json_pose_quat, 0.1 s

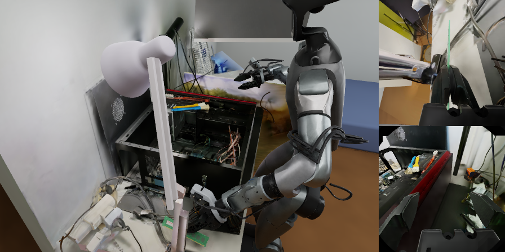R 239 -274 212, 87 39 -30, 39 -92 -6, 82. L 229 366 57, 69 39 -61, 6 -87 -49, 2. Camera 83 745 679, 29 -77 -57, -94 -35 0
{"right": {"position": [0.239, -0.274, 0.212], "rotation": [0.141, -0.792, -0.144, -0.576], "gripper": 0.082}, "left": {"position": [0.229, 0.366, 0.057], "rotation": [0.247, -0.894, 0.068, -0.368], "gripper": 0.002}}

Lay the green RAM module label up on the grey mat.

{"left": {"position": [0.206, 0.371, 0.021], "rotation": [0.285, -0.899, 0.133, -0.303], "gripper": 0.000}}
